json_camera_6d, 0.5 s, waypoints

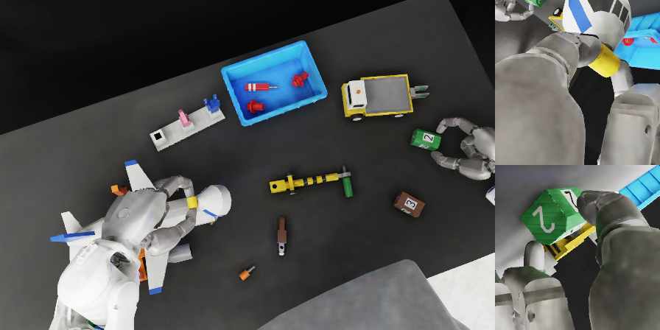R 411 -46 1006, -68 -6 73, -29 94 -19, 43, tips -46 -73 198, -42 -124 197, -19 -80 96, 0 -82 92, 20 -87 81. L -96 68 818, 61 -2 79, -29 -94 20, 15, tips -39 89 192, -39 113 195, -17 78 100, 1 80 93, 21 83 84. Camera 998, 0 -20 -98
{"right": {"position": [0.411, -0.046, 1.006], "rotation": [0.674, 0.346, 0.653, -0.293, 0.936, -0.194], "gripper": 0.043, "thumb": [-0.046, -0.073, 0.198], "index": [-0.042, -0.124, 0.197], "middle": [-0.019, -0.080, 0.096], "ring": [0.000, -0.082, 0.092], "little": [0.020, -0.087, 0.081]}, "left": {"position": [-0.096, 0.068, 0.818], "rotation": [-0.736, 0.352, 0.578, -0.293, -0.936, 0.196], "gripper": 0.015, "thumb": [-0.039, 0.089, 0.192], "index": [-0.039, 0.113, 0.195], "middle": [-0.017, 0.078, 0.100], "ring": [0.001, 0.080, 0.093], "little": [0.021, 0.083, 0.084]}}

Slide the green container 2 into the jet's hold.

{"right": {"position": [0.409, -0.044, 1.012], "rotation": [0.673, 0.352, 0.650, -0.300, 0.934, -0.195], "gripper": 0.000, "thumb": [-0.042, -0.081, 0.195], "index": [-0.039, -0.118, 0.196], "middle": [-0.019, -0.080, 0.096], "ring": [0.000, -0.082, 0.092], "little": [0.020, -0.088, 0.081]}, "left": {"position": [-0.096, 0.068, 0.818], "rotation": [-0.737, 0.351, 0.578, -0.292, -0.936, 0.196], "gripper": 0.010, "thumb": [-0.039, 0.089, 0.192], "index": [-0.039, 0.112, 0.195], "middle": [-0.017, 0.078, 0.100], "ring": [0.001, 0.080, 0.093], "little": [0.021, 0.083, 0.084]}}
